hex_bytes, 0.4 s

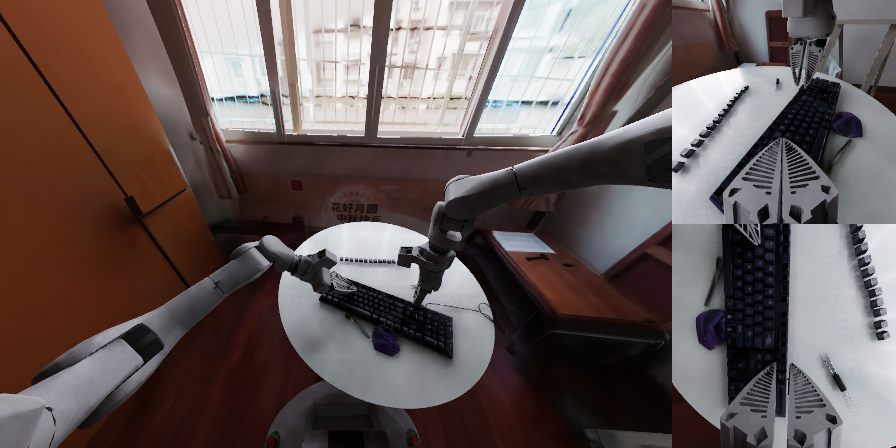R 277 582 380, 0 100 0, 42 0 91, 21. L 59 588 425, 77 63 8, 9 1 -100, 0. Base. Camera 633, 0 57 82, 100 0 0

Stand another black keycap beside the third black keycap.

80081382380180880DD3D801803802800800800FFF800800800
